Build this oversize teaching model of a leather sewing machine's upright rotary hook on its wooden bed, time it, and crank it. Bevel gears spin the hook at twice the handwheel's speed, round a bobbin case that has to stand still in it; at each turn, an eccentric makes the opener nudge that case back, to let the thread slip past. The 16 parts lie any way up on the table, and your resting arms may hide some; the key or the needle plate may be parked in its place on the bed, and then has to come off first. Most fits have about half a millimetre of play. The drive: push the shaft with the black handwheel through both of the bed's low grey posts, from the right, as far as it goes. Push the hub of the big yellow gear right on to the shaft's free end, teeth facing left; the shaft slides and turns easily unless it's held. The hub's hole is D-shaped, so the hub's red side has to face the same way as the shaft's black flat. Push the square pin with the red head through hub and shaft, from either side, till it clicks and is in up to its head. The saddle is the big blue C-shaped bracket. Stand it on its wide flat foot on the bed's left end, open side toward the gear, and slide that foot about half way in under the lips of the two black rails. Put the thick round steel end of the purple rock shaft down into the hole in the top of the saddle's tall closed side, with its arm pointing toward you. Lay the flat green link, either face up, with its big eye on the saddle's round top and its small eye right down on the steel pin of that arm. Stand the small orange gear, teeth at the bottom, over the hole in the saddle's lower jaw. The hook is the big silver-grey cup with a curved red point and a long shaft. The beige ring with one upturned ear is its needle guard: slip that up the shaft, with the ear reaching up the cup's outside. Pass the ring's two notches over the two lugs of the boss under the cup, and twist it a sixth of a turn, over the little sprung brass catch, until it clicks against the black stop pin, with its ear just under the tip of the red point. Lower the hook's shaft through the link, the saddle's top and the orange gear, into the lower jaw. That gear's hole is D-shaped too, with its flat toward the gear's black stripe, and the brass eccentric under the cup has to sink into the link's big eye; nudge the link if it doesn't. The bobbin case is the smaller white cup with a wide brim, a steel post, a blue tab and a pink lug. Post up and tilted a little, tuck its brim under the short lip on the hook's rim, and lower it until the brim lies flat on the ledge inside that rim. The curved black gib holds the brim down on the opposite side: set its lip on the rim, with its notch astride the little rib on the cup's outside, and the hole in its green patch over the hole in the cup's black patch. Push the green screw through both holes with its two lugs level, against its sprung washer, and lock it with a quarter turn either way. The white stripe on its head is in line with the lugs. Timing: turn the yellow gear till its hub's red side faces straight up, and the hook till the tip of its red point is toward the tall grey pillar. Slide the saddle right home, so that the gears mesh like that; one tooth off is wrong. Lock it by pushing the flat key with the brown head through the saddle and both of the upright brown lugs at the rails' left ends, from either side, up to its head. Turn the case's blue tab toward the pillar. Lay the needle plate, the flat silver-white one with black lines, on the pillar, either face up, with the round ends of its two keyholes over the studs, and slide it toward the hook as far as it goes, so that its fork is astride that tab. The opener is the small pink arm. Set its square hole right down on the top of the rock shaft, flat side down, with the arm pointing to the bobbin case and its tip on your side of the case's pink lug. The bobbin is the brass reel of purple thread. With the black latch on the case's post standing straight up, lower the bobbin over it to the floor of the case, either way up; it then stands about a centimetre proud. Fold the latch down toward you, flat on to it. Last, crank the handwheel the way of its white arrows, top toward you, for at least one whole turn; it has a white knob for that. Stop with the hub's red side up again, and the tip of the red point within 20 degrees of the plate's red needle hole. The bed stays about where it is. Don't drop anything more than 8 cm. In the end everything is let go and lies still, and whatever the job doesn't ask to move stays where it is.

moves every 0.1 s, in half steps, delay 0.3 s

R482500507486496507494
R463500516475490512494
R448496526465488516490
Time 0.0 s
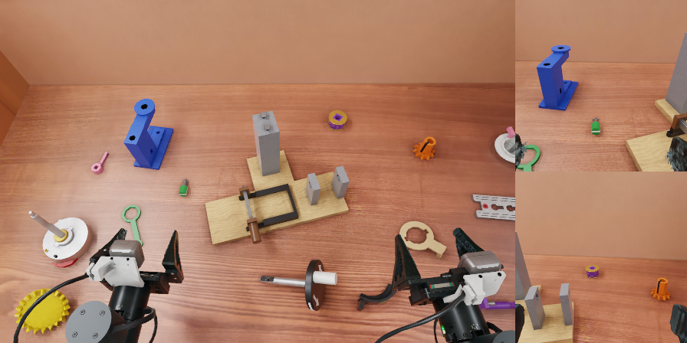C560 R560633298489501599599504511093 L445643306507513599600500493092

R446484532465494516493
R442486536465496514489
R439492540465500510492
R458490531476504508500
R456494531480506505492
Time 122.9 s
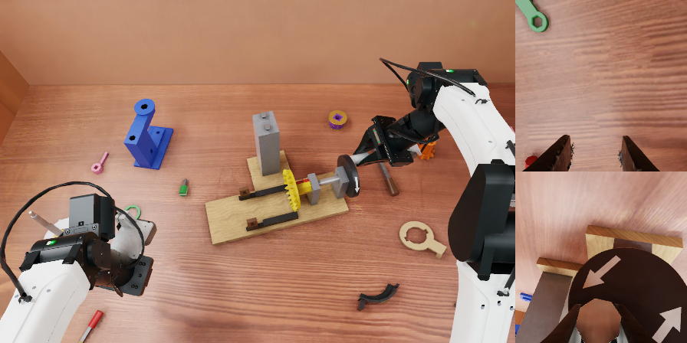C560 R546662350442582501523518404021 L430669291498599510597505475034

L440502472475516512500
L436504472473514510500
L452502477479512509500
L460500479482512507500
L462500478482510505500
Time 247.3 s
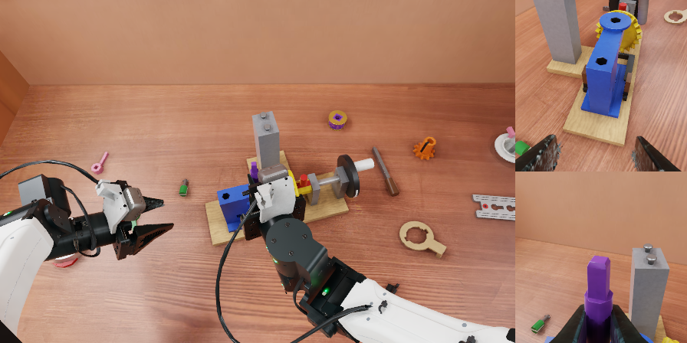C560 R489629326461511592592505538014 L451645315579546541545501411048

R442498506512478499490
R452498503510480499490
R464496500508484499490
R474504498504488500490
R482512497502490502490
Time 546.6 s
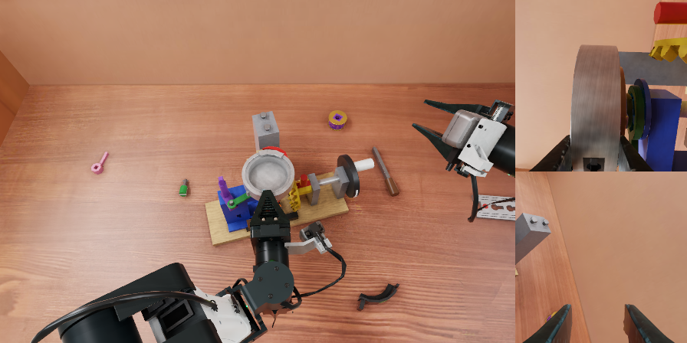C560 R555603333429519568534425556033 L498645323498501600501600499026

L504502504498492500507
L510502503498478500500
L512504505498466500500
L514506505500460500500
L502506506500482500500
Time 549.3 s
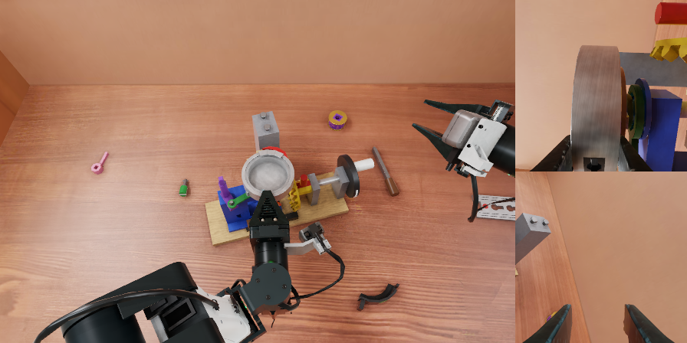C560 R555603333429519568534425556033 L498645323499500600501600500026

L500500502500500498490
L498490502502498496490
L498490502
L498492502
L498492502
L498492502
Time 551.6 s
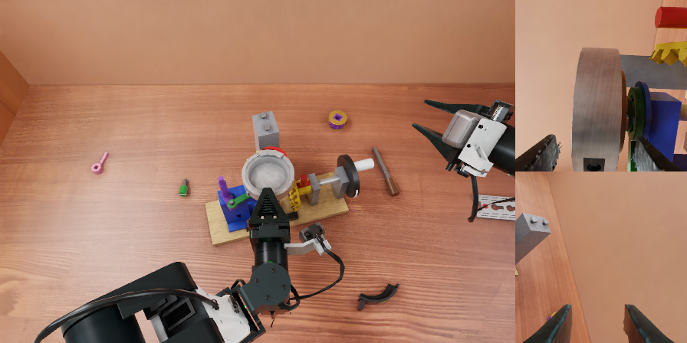C560 R555603333429519568534425556033 L499645323500500600503600500049

L501502510498490504500
L503500514498488502500
L507494518500486500500
L503498518498484502500
L501502516498482502500
L499502512500484500500
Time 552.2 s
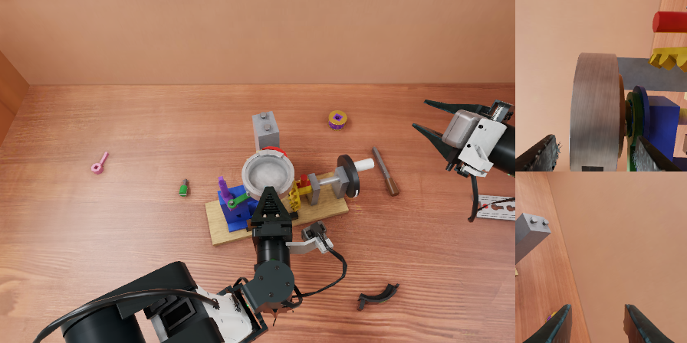C560 R555603333429519568534425556033 L500645324499501600502600499049

L497502508500488500500
L494502504500490502500
L496500504500492502500
L496500504500492502500
L498500504500492502500
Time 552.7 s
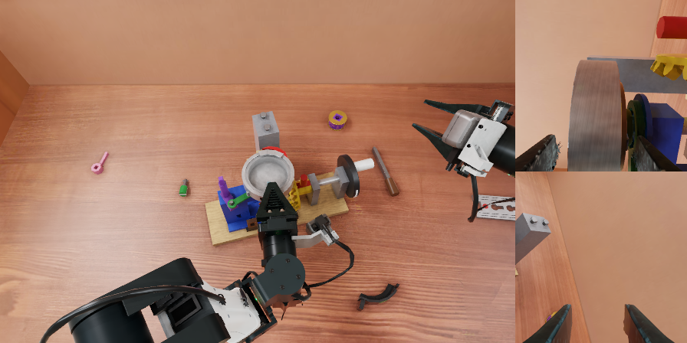C560 R555603333429519568534425556033 L501645325495502600502600499049

L498500504500492502500
L498500504500492502500
L498500504500494502500
L498500504500494502500
hold
hold
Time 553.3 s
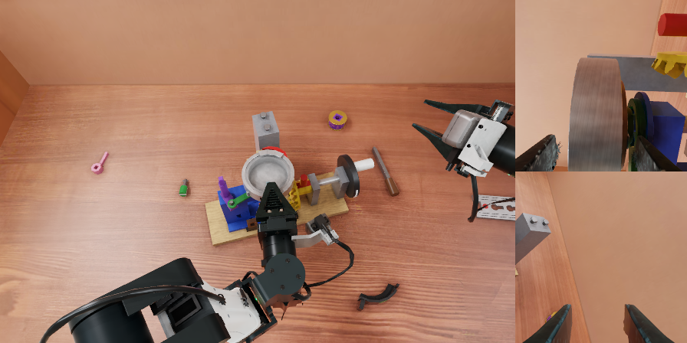C560 R555603333429519568534425556033 L500645325494501600502600499049

hold
hold
hold
hold
hold
hold
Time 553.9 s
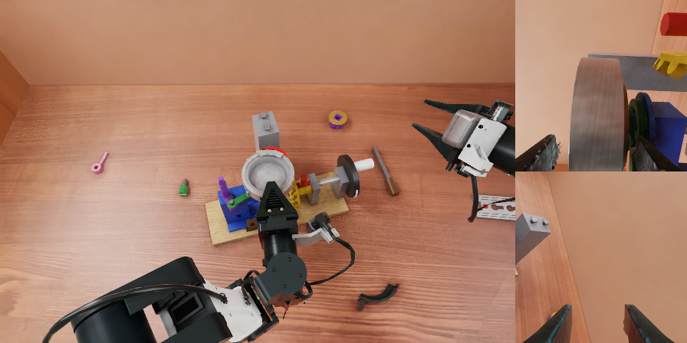C560 R555603333429519568534425556033 L500645326492501600502600499049

L498502504
L494502506
L494502506
L494500506
L498502504
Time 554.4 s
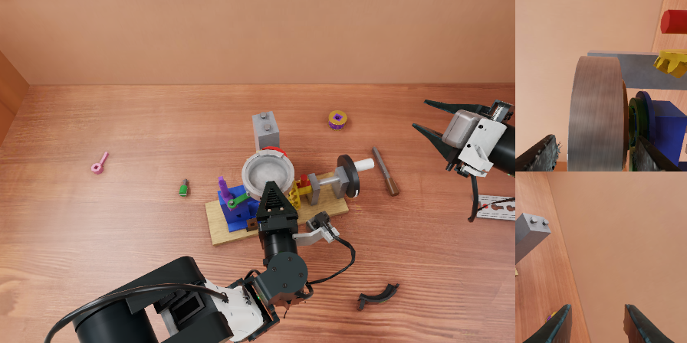C560 R555603333429519568534425556033 L500645326491501600502600499049

L498502504
L496502504
L494502506
L496502506
L496502504
L496502504
L496502504
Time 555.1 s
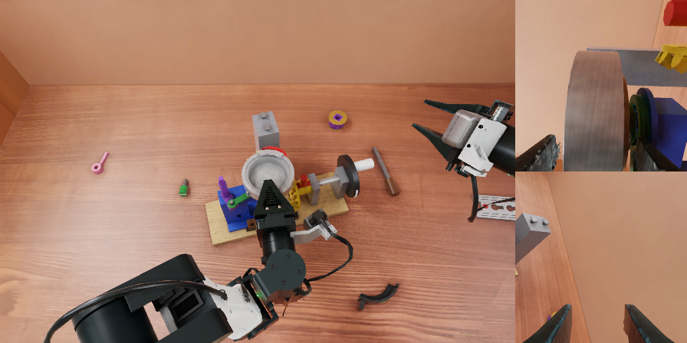C560 R555603333429519568534425556033 L499645327490501600502600499049

L496502504
L496502504
L496502504
L496502502
L496504500
L496504498
L496504498
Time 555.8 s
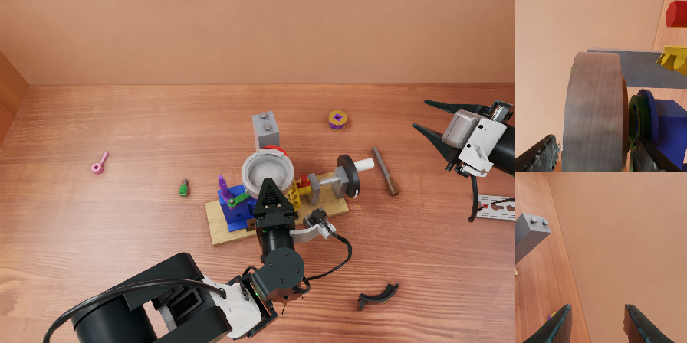C560 R555603333429519568534425556033 L499645327491501600502600499049

L496504498
L496504498
L496502498
L496504498
L496504498
L496504498
L496504498
L496504498
L496504498
L496502498
L496502498
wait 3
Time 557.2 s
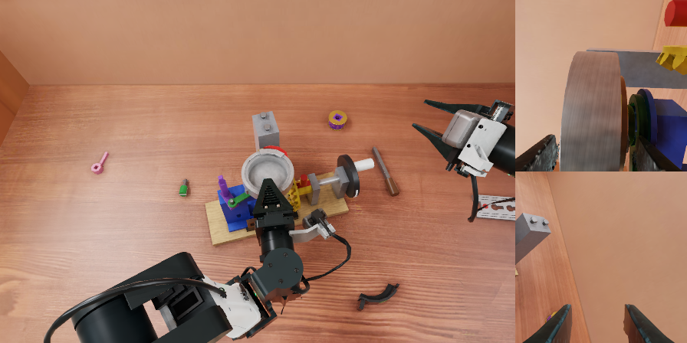C560 R555603333429519568534425556033 L499645327492501600502600499049

L508498495
L515496491498500502500
L524496492
L530490492
L536488498
L542488503
L549488507500504496500
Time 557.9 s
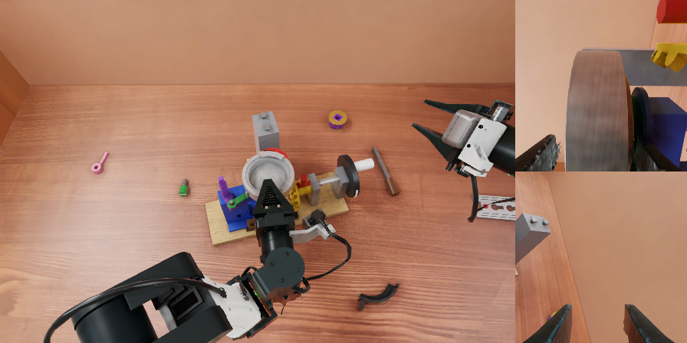C560 R555603333429519568534425556033 L499646327490502600499600497049

L553488509502506494500
L548488505501508492500
L545490509503508492500
L539490511503508492500
L537490512503508492500
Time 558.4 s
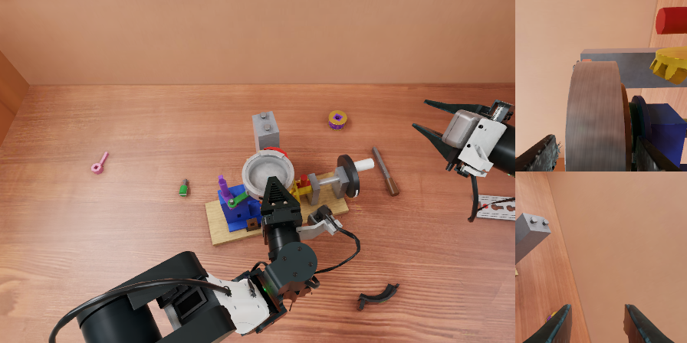C560 R555603333429519568534425556033 L502646329487503599497600496049

L529490510501506492500
L523490513501506492500
L519490515503506492500
L515490515503506492500
L515492511502504494500
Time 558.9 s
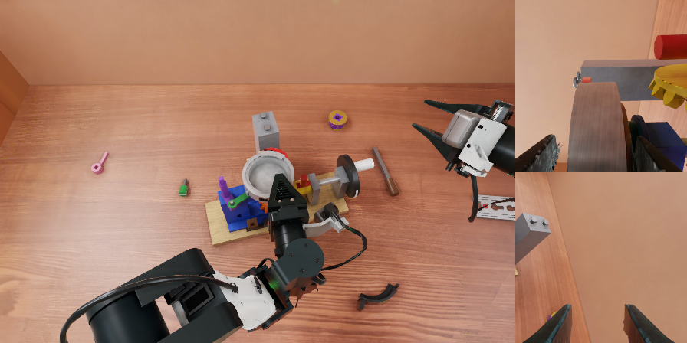C560 R555603333429519568534425556033 L504646330489504599497600496049

L515492509502504494500
L513492507502502494500
L513492507502502494500
L513492507502502494500
L513492507502502494500
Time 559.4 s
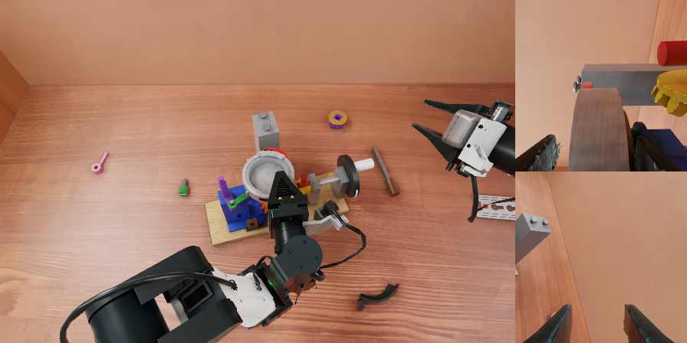C560 R555603333429519568534425556033 L504646331490503599498600496049

L513492507502502494500
L512492505502502494500
L510494503502502494500
L510494501502502494500
L510494501
L510494501
L510494501
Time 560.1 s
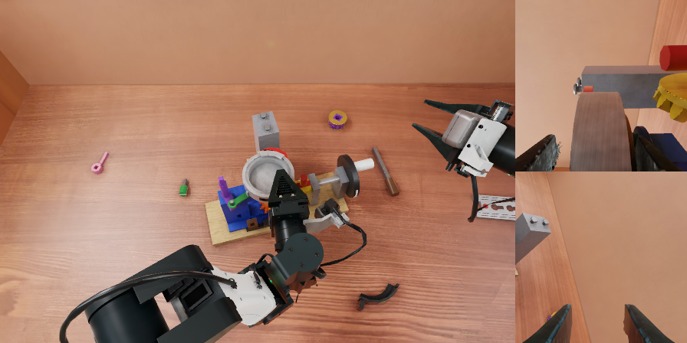C560 R555603333429519568534425556033 L505645332490504599499600496049

L510494501
L510494501
L510494501
L508494501
L508494499
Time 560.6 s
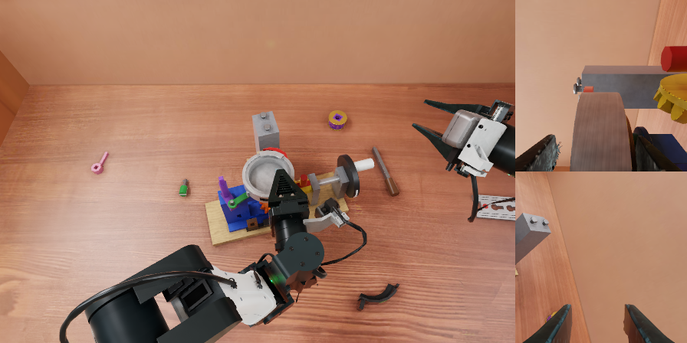C560 R555603333429519568534425556033 L505645332490504599500600496049

L508494499
L508494499
L508494499
L508494499
L508494499
L508494499
L508496499
L506496500
L506496500
L509496491
L503502482
L498504476
L496504472
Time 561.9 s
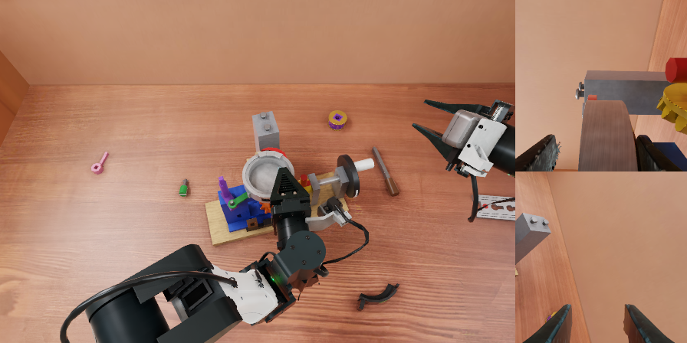C560 R555603333429519568534425556033 L506645333492503600501600497049

L496506466
L497506462
L499506452
L497506448
L489506449498496504500
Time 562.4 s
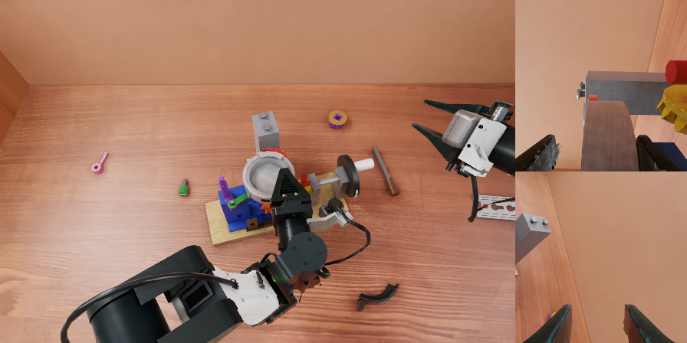C560 R555603333429519568534425556033 L507644331492503600502600497049

L476506464498492504500
L470502468498490504500
L470500468500490504500
L474502464500490504500
L474504464498490506500
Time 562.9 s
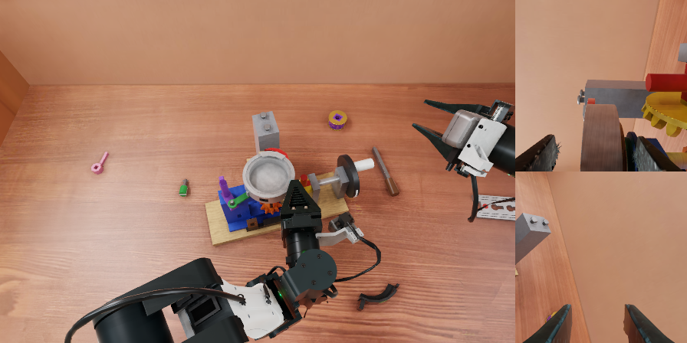C560 R555603333429519568534425556033 L511645326496503600502600497049

L472504464498490506500
L470504468498490506500
L470502474498490506500
L468502478498490504500
L469502480498490504500
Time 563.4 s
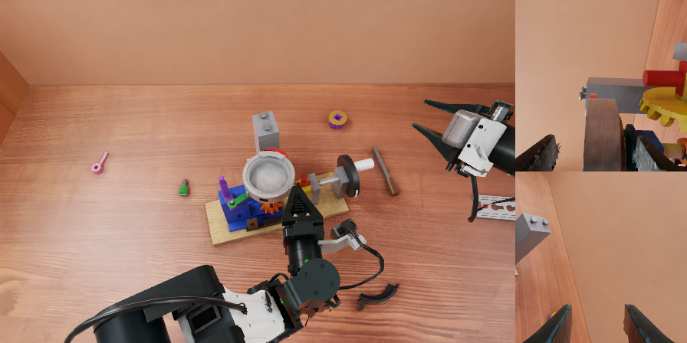C560 R555603333429519568534425556033 L512645322495503600502600497049

L471502482498492504500
L471502482498492506500
L473502482498492506500
L473502482500492506500
L471502482500492506500
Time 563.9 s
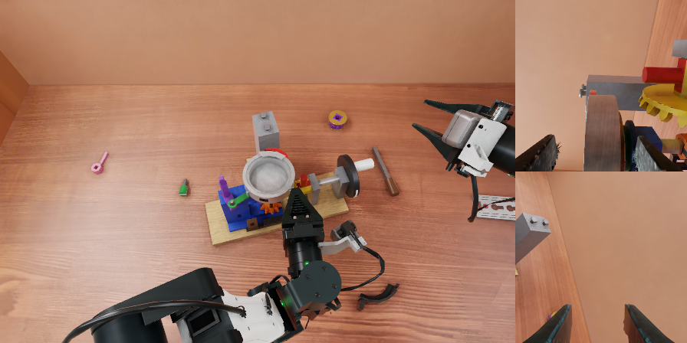C560 R555603333429519568534425556033 L511645322495503600503600497049

L473504482498492506500
L471508482497492510500
L471508482499492508500
L473504482498492506500
L473504482499492508500
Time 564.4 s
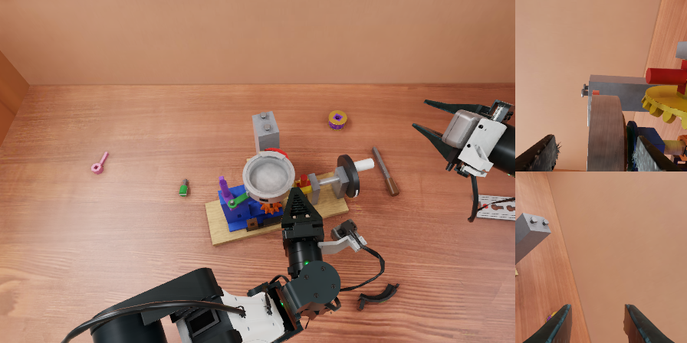C560 R555603333429519568534425556033 L511645322495503600503600497049

L473506482499492508500
L473504482498492506500
L473504482499492508500
L473504482498492506500
L473504482498492506500
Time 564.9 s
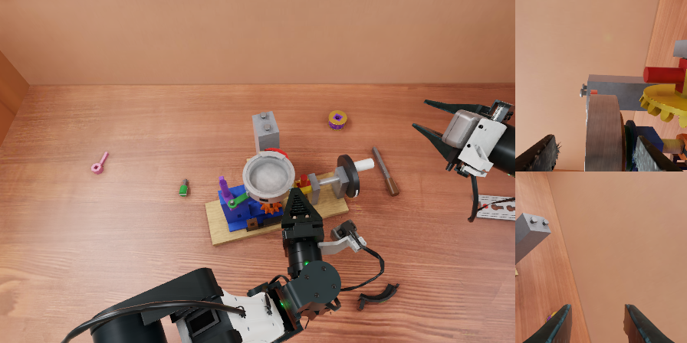C560 R555603333429519568534425556033 L511645322495503600503600497049

L473504482498492506500
L473504482498492506500
L473504482498492506500
L477502485500492506500
L483500491500494504500
L490500497
L494500498
L496500498
L496500498
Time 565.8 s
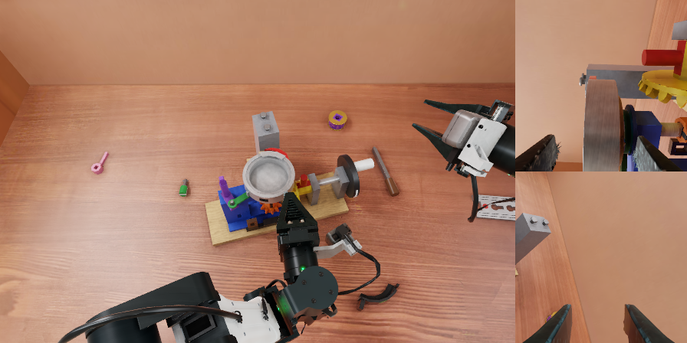C560 R555603333429519568534425556033 L508645320491503600502600497049

R516514507490512505500 L499500482
R533528514479522509500 L500500468
R549540519469532512500 L500498472
R558552522465538516500 L497498486
R560558524463540518500 L494500496
R562564526461542521500 L494502498
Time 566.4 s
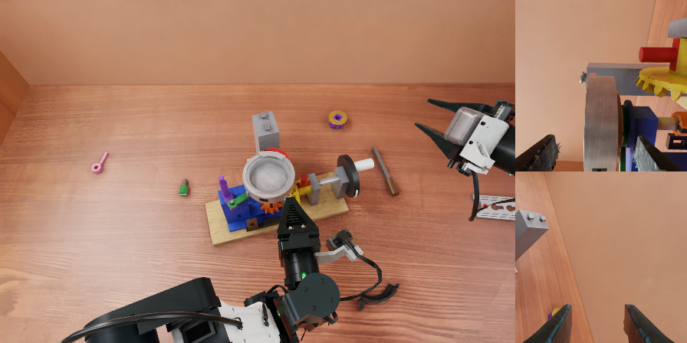C560 R558604334433521571540429558033 L509645316492503600501600497049

R562566526461542521500 L496502498
R562566524461544521500 L496502498
R564568524461544521500
R564570522463546522500
R566570522465546522500
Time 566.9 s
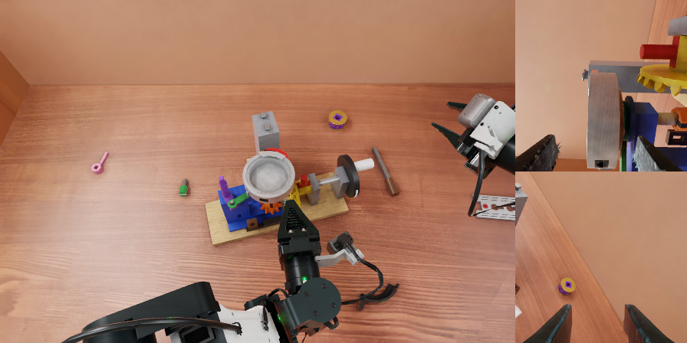C560 R569611339449530581560445558033 L508645316491503600501600497049

R566568522465548522500
R566566522467548522500
R568564522469550522500
R567560520473550520500
R570558521475552520500
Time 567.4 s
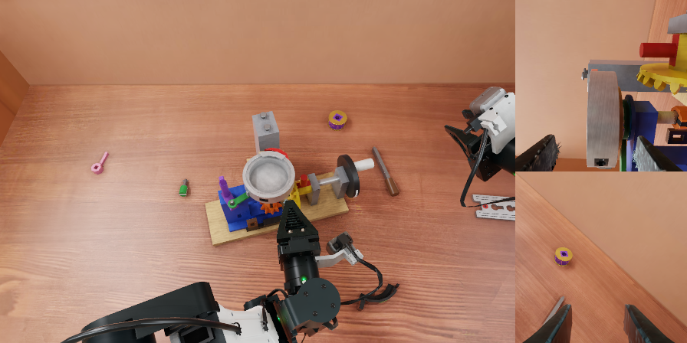C560 R579622343466541585580465549033 L508645316491503600501600497049

R570554521477552518500
R572554521479552517500
R570548525481552517500
R570542527485554515500
R572534529487554515500
